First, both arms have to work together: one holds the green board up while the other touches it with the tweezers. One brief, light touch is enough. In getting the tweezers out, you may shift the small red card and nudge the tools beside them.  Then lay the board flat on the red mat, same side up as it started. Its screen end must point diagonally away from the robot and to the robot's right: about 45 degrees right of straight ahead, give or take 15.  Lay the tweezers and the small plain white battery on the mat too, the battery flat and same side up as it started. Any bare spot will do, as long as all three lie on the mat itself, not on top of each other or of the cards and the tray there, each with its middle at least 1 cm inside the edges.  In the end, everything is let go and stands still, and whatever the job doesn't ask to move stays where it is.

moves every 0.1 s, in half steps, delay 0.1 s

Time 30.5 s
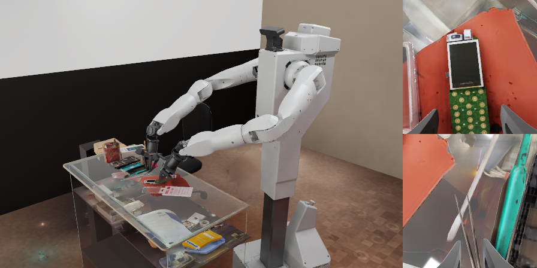C520 R429713686487593466419510558019e503628783 L447712654441581499508507599056e578634622 E500520

R503506499 L502504501
R503502499
hold
hold
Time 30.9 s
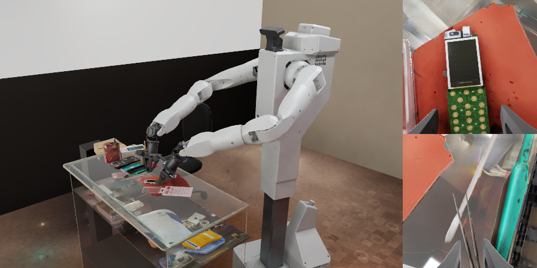C520 R430714686487593466419510558019e503629782 L448713654442581499508507599056e578635623 E500520

L503500499
L502502501
R501500498500500500481 L502502501499500497466
R501500498500500500481 L500500500498500499466
R499500502502500501492 L499496497498500499479
R500500506502500501492 L501498496500500500488
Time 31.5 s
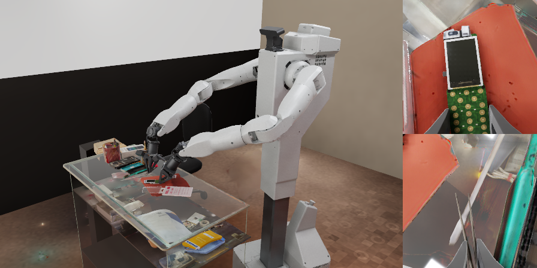C520 R430714684487593465419511557009e503629782 L447713654442581499508507599035e577635623 E500520

R500498506502500501492 L501498496500500500488
R500498506 L501498496500500500488
R498486499 L501476498
R496474494 L501456498
R492462477 L498450499500504504490
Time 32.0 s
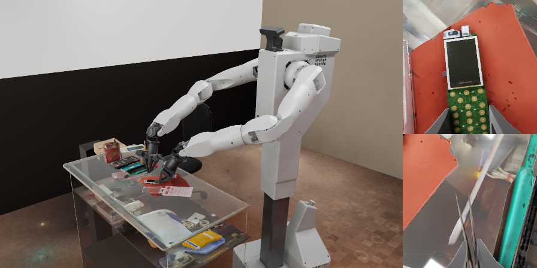C520 R430714685487593466419510557009e503629781 L448713655442582499509507599035e578635622 E500520

R488452459 L489448496502504512490
R502434451497494497492 L488460493502506518490
R516414453493486495492 L491474494502510522490
R513420467494488498492 L498482495500508517490
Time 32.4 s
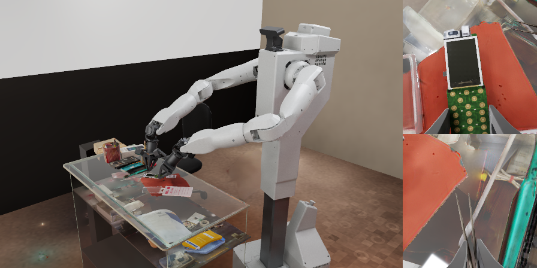C520 R431709680490594467418511556009e503626778 L447706656436577503513507599035e579633620 E500520

R509424478497490497492 L500488494500506515490
R513424484496490494492 L494484498502508518490e523512492
R516424482495488496492e483446510 L496484500502508516490e522512494
R519422479495488496492 L499490497503508519490
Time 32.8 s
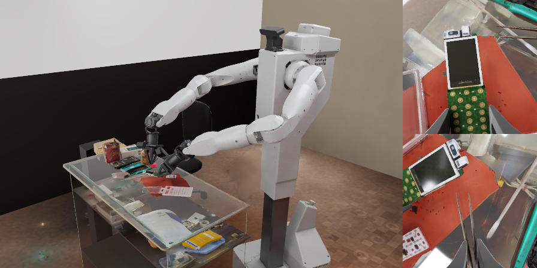C520 R434698676495593465414515550009e501620778 L446704655429570507518509598035e582633618 E500520

R513416477495490496492 L501490498503510519490
R511422477495490496492 L498486495500506515490
R498450471496494500492 L496484494500506515490
R493482469 L493482502503510520490
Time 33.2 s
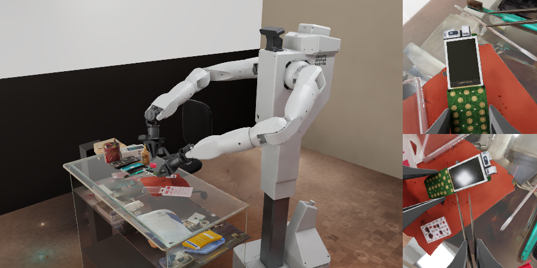C520 R438686674502593463411518542009e498610779 L445704655421560512523510597035e586636616 E500520

R500504472 L496486499503506514490
R507516481 L500494494
R504514489e509528488 L500494494
R499502491e507524494 L500490496
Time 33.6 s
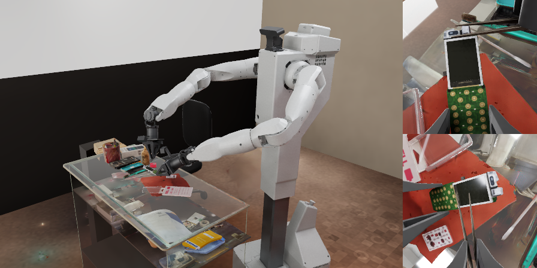C520 R437688670501593463411517541009e499610775 L445702656418554516526511596035e587636616 E500520

R503504493 L499490497
R503508499 L500492496
R499502497 L499492497
R501498492 L498492499
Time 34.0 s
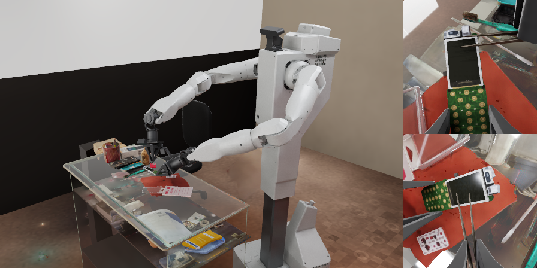C520 R437691670502593463411518542009e500615774 L445703656418554516526511596035e587636616 E500520

R502492490e504510495 L500494500
R501490492e503508497 L500494500
R505492493 L500494500
R503492497 L500494500
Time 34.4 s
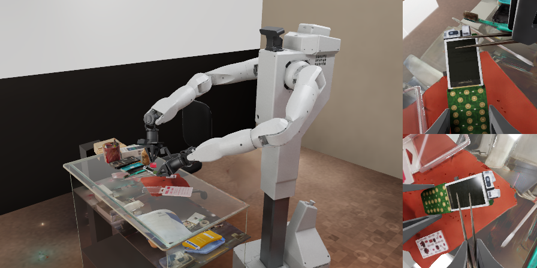C520 R437692669501593463411517541009e501616773 L445703655418554516526511596035e588636616 E500520

R500486496 L499496502
R500486496 L499496502
R500488496 L499496502
R501490496 L499494502
R501492498 L499496502
R500496500
R500496500 L499496502
R500496500 L500496500
R500496500
R500494500
R500496500 L500496500
L500496500
R500496500 L500496500
R498494499
R500496500 L500496500
R500496500 L501496498
R503506499 L500496500
R503514499 L500496500
R504514500 L500496500
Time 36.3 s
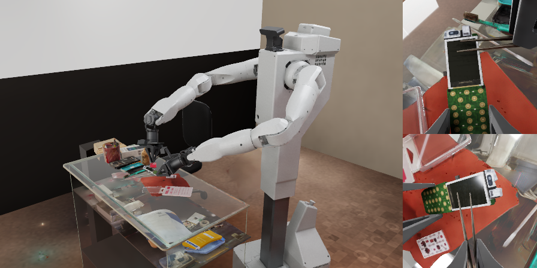C520 R437692669501593462411518541008e501617773 L445702655417554516526511596035e588636616 E500520

R504514500 L500496500
R505514498 L500496500
R505512498 L500496500
R503508497e506514496 L500496500
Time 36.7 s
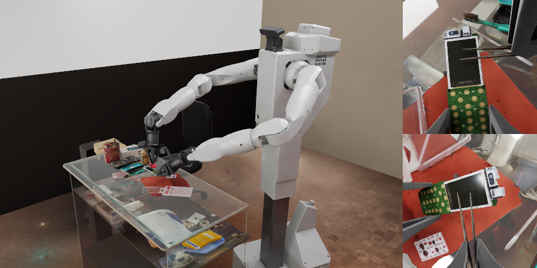C520 R438694669502592462411519541008e501618773 L445702655417554516526511596035e588636616 E500520

R503508499e508516497 L500496500
R504514500 L500496500
R504510501 L500496500
L500496500
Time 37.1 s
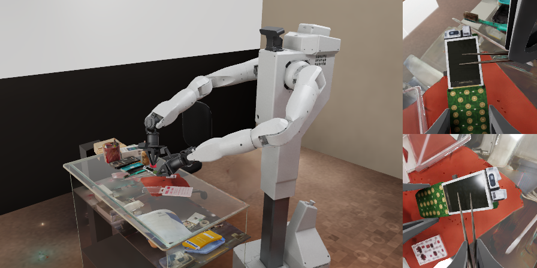C520 R438696669502592461411519541008e502621773 L445703655418554516526511596035e588636616 E500520

L498494499
L498494499
L498494499
L500494500
L500494500
L498494499
L500494500
L500494500
L498494499
L498494499
L500494500
R511486528 L498498499497506492490
R520476553 L495502502494510483490
R514478546 L493496497494506487490
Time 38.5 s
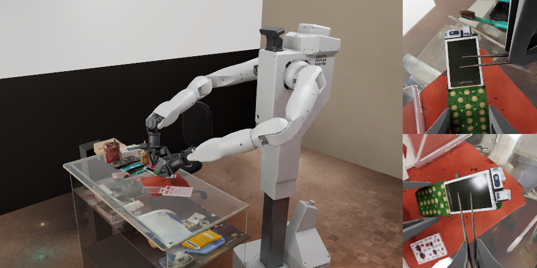C520 R441697670502593462410518540008e501621775 L446703656420557518529510595035e587635616 E500520

R501480552499510502493 L489496500494508487490
R504480555500516504493 L495510507494514478490
R532486543495522502493 L493514506490516470490e462488524
R523506546499532508493 L488504504491516473490e459488527
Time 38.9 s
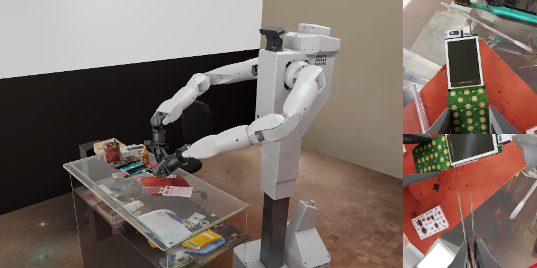C520 R444696680497593463413516547008e499620790 L445705654430568521537510592035e582631617 E500520

R533520548498536506493 L489506506493516474490
R543538554499536502493e514526572 L496514505491516473490
R546540553499538502493e513516565 L493520501491510479490
R532524549500536506493 L490524504494506487490e475516535
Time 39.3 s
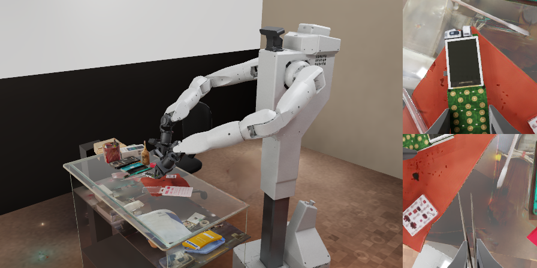C520 R449702689484593466428512568008e502627803 L443707655446580525549507587035e574629622 E500520

R518502531495528507493 L497532507498504495490e491530529
R515498521496522505493 L510546508
R506494511497512501493 L519548506500500494490
R502488501 L513530501
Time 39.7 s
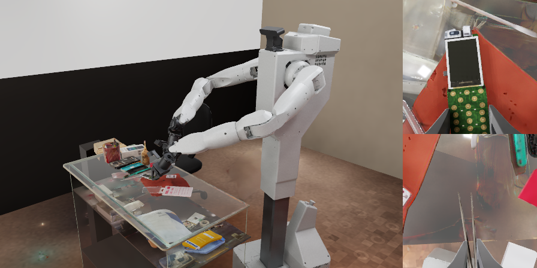C520 R453706696473592470441509580008e504630811 L440709655448582524552508585035e571631626 E500520

R500484496 L505508504501500498516
R495484496 L502500505501500498516
R495484496 L503502503499500497513
R497484497 L505504504
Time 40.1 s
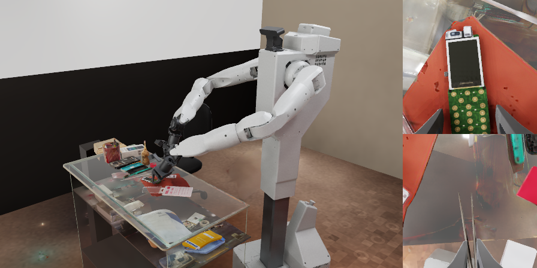C520 R453706697473591470442509581008e504631812 L442713655449582524552507585048e571632627 E500520

R499488497 L505504504e502508505
R499492497 L504502501e503508503
R499492497 L506504502
R501494498 L514478497
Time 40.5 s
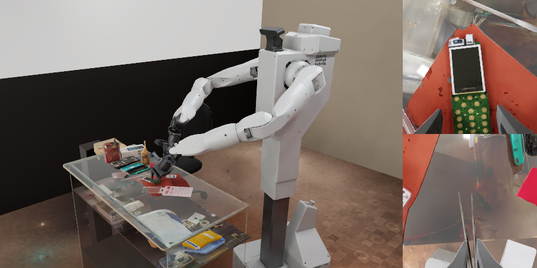C520 R453705697473591470442510581008e504631812 L441712655448582524552508585049e572633627 E500520

R500496500 L516444491
R503496471 L528436472
R505496444 L533436440
R511494433 L535452434
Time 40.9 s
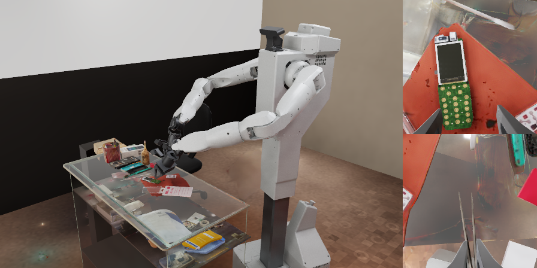C520 R453706695473591470443510582008e504631810 L446705656450583526554506584049e575630622 E500520

R516494427 L538466437
R513494423 L540472443
R507494421 L543470446
R507492445 L529476458
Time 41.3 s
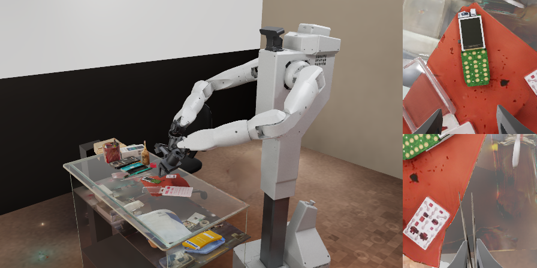C520 R455706684474592470442511581008e504633800 L452700647449583525553507585049e582627614 E500520

R507490443 L527474453
R506494436 L532470450
R503494426 L540466447
R510492442 L527472453
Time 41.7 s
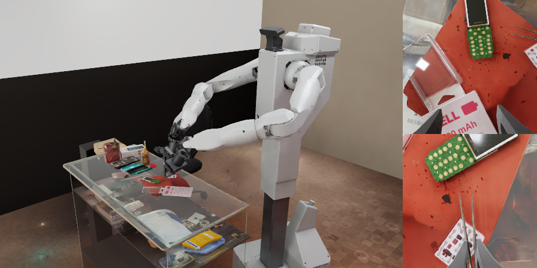C520 R456706671474592470443510582008e505634787 L460697639450583526553506585049e590624608 E500520

R512494442 L531472450
R506498446 L534470451
R500500451 L537470455
R505498459 L527474455
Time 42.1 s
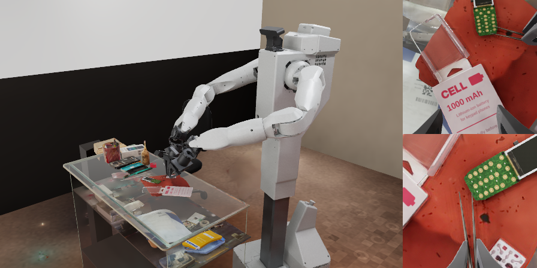C520 R458707660474592469443511581008e507634776 L467693631450583526552505585049e598621603 E500520

R505504476 L522478461
R501510492 L517478472
R498512499 L515480478
R494512504 L511480478
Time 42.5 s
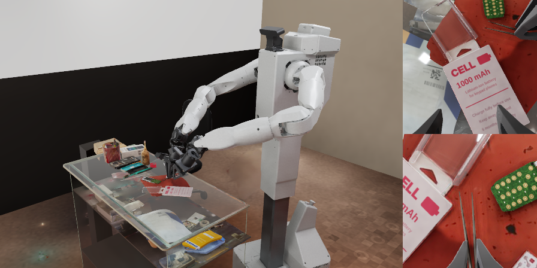C520 R459707654474591468442512581008e508635771 L472691625450583525552505586049e603619600 E500520

R499512502 L509482478
R502510501 L507482481
R504510500 L509484482
R505510498 L509484482
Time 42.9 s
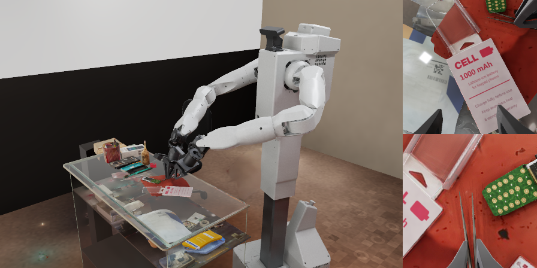C520 R458708654474591469442511581008e508635771 L474690623450583525551506586049e605618599 E500520

R503510499 L507484483
R500506500 L503486486
L499486491
L498488495
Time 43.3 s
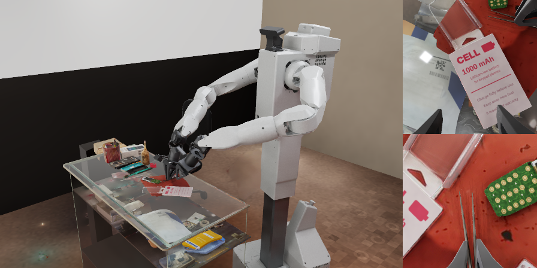C520 R458710654474591469442511581008e509635770 L475689621450583524551506586049e607617598 E500520

L498488495
L498488495
L500490496
L500492496
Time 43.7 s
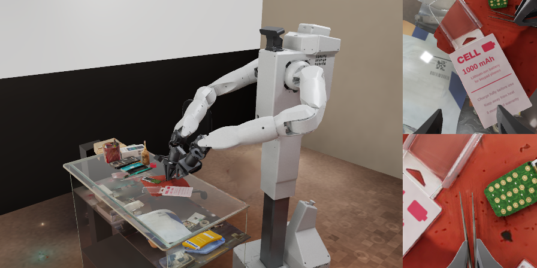C520 R458710654474591469442511581008e509635770 L475689621450583524552506585049e607617598 E500520

L501494498
L500496500
R500496500 L500496500
R500496500
R500496500 L500496500
R500496500 L500496500
R500496500 L500496500
R500496500 L500496500
R500496500 L500496500
R500496500 L500496500
R506506500499496502493 L500496500
R512516498499494502493 L500496500
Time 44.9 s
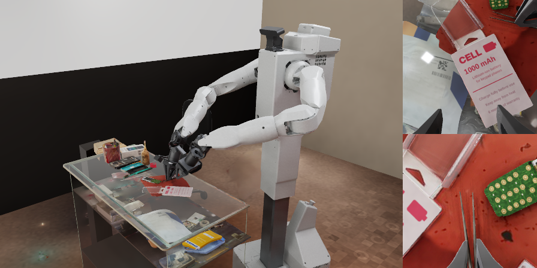C520 R458710654473591469442511581008e509636770 L475688620450583524552507585049e607617598 E500520

R510514502 L500496500
R506508502 L500496500
R503500499500500500516 L500494500
R504498500500500500516 L500496500
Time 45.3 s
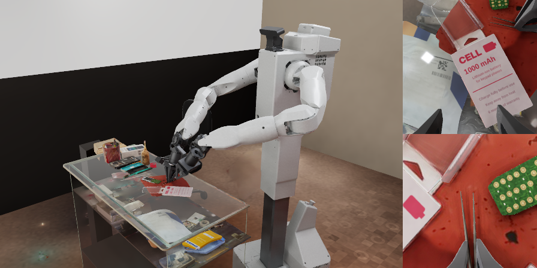C520 R459713654473591468440510580009e509636770 L475688620450583524552507585049e607617598 E500520

R504498500500500500513
L498496499
L498496499
R500496500 L500496500
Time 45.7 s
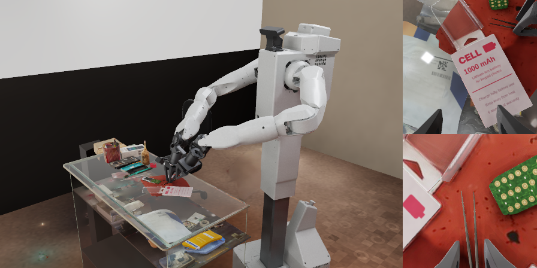C520 R459713654473591468440510580022e509636770 L475688620450583524552507585049e607617598 E500520

R500496500 L499496502
R501464503 L499496502
R500432504
R499438530497504501534 L500496500
R482448557495510507534 L500496500
R479472574498514506521
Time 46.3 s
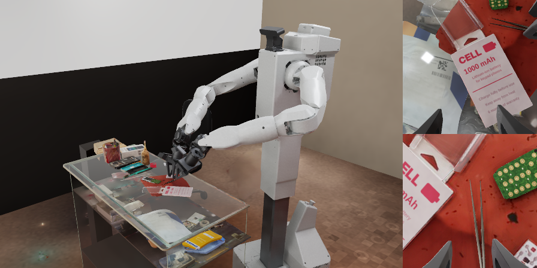C520 R462707655473591468440510579035e508635774 L475688620450583524552507585049e607617598 E500520

R485486580500514504500 L500496500
R494496579500512504500 L500496500
R499496577498512506500 L500496500
R496496580498512506500 L500496500
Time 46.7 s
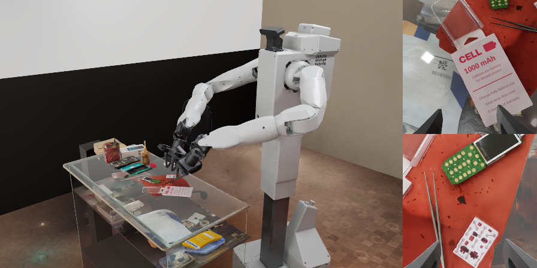C520 R459702671465589470448508585055e505634790 L475688620450583524551507585049e608617598 E500520

R493494581498512506500 L500496500
R491492582498514506500 L500496500
R490490580498514506500
R492490579498514506500
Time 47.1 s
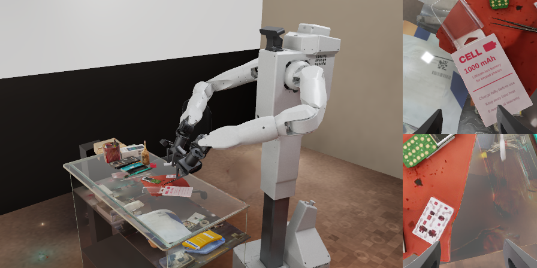C520 R459703684460587472454508589055e505635803 L475688620450583524551507585049e608617598 E500520

R492490579498514506500 L500496500
R493492577498512506500e504478564
R492494568500510506500e504476555 L500496500
R493494555500508504500 L500496500
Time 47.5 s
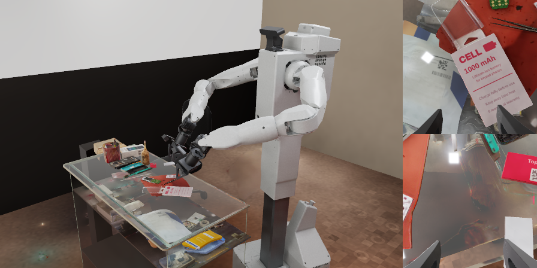C520 R459703701454585474463508593055e507634817 L475688620450583524551507585049e608617598 E500520

R493486540499508504500 L500496500
R494486530499506504500 L500496500
R494496519 L500496500
R494504515 L500496500
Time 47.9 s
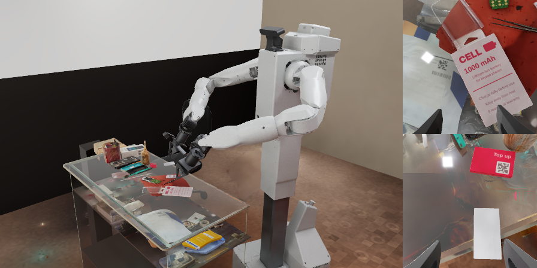C520 R458702708451584476467507594055e508632824 L475688620450583524551507585049e608617598 E500520

R496508511 L500496500
R496508511e498490506 L500496500
R496508509e499490504 L500496500
R494508510 L500496500
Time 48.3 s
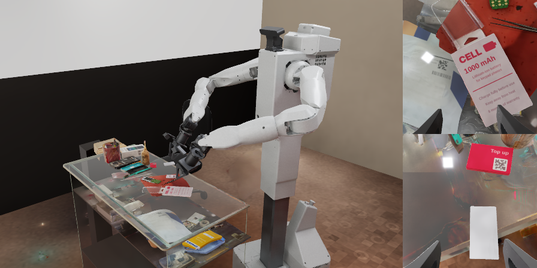C520 R458705710451584476467507594055e508632825 L475688620450583524551507585049e608617598 E500520

R491500507 L500496500
R491496505 L500496500
R495494502 L500496500
R495492502 L500496500
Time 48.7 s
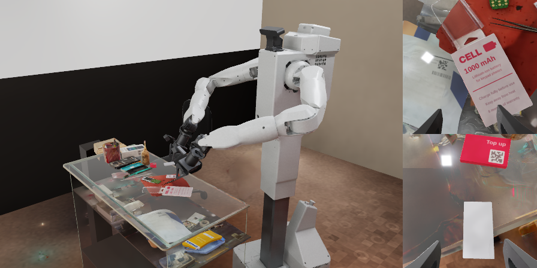C520 R458707711451584476467507594055e509632825 L475688620450583524551507585049e608617598 E500520

R495492502 L500496500
R495492502 L500496500
R496494500 L500496500
R498494499 L500496500
R498494499 L500496500
R498494499 L500496500
R500494500 L500496500
R500494500 L500496500
R500496500 L500496500
L500496500
R500496500 L500496500
R500496500 L500496500
R500496500 L500496500
R500496500 L500496500
R500496500 L500496500
R500496500 L500496500
R487512499498502499500 L500496500
R473526498 L500496500
R476532501 L500496500
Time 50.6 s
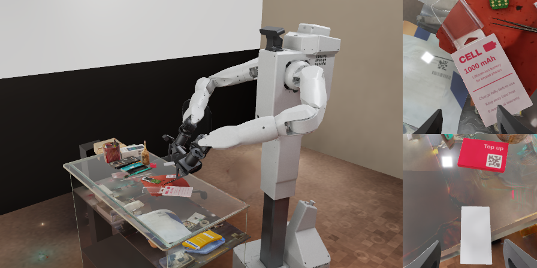C520 R455708711450583476468508594055e509633825 L475688620450583524551507585049e608617598 E500520

R497532497 L500496500
R509526495 L500496500
R509522495 L500496500
R505512498500500500464 L500496500
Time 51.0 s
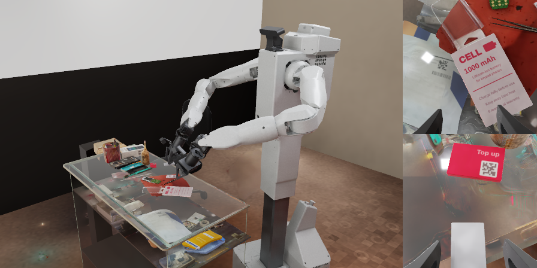C520 R452712711450583476468508595055e509634823 L475688620450583524551507585049e608617598 E500520

R502504501500502500464 L500496500
R504502500500500500478 L500496500
R504500500500500500489 L500496500
R504500500500500500489 L500496500
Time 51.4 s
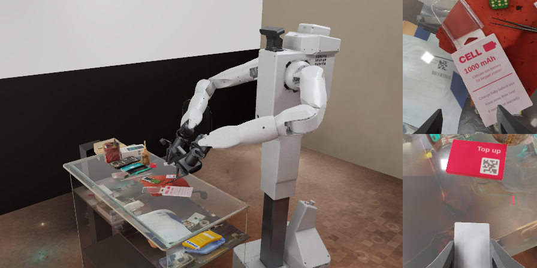C520 R452713711449583476469509595031e509635823 L475688620450583524551507585049e608617598 E500520

R504502500500500500489 L500496500
R503468499 L500496500
R505436498 L500496500
R513436468 L500496500
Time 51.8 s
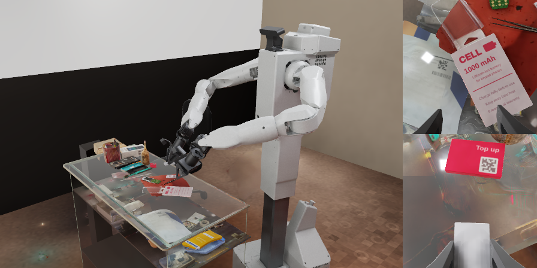C520 R454712711450583477469508595031e509635822 L475688620450583524551507585049e608617598 E500520

R508442443499498502490 L500496500
R510460437 L500496500
R524478428498494499490 L500496500
R525488426 L500496500
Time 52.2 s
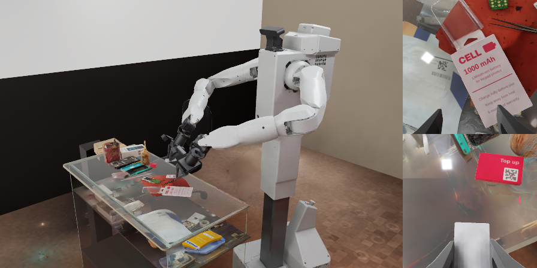C520 R456704703450583477468507595031e507633818 L475688620450583524552507585049e607617598 E500520

R526490424498496499490 L500496500
R518492449 L500496500
R516490450 L500496500
R516492444499498502490 L500496500
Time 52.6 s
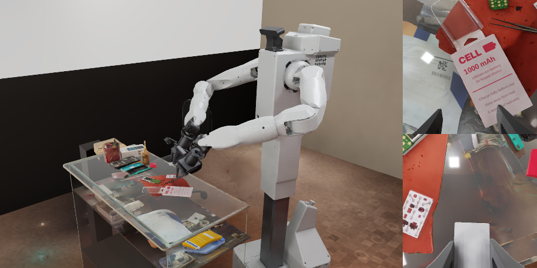C520 R462704691451583474465508593031e506635808 L475688620450583524552507585049e607617598 E500520

R519490430 L500496500
R520490445 L500496500
R522490444498496499490 L500496500
R519492441 L500494500
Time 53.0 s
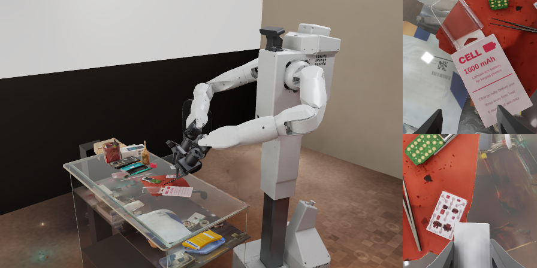C520 R465704680451583474464508593031e506636799 L475688620450583524552507585049e607617598 E500520

R519492432502498501490 L500496500
R517488447
R518480443497496501490e501494455 L500496500
R516484438497498501490 L500496500
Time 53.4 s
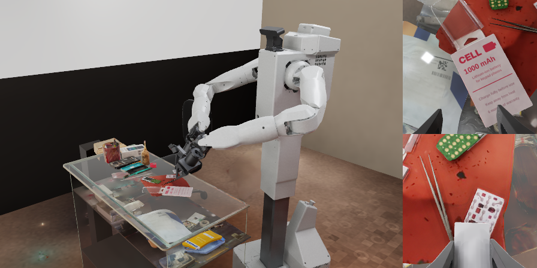C520 R469705669452584474462507592031e506636788 L475688620450583524552507585049e607617598 E500520

R516490433500498500490 L500496500
R514484448 L500496500
R516492455 L500496500
R513502462499498502490e514514469 L500496500
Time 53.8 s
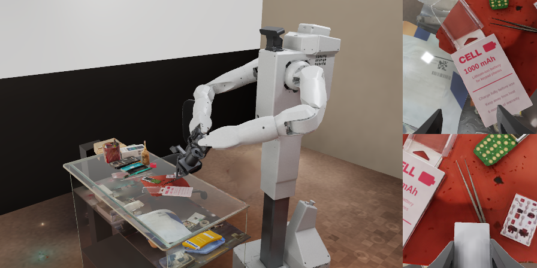C520 R472704660452583473462508592031e506635780 L475688620450583524552507585049e607617598 E500520

R508508469e517518473 L500496500
R513508473 L500496500
R511504483 L500496500
R506502490 L500496500
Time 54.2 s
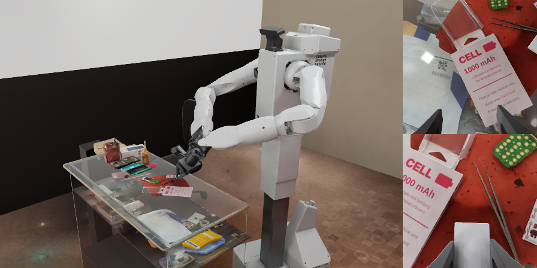C520 R474705653451583472461508592031e508637774 L475688620450583524552507585049e607617598 E500520

R500506496 L500496500
R497510497 L500496500
R499512497 L500496500
R501512496e510512497 L500496500
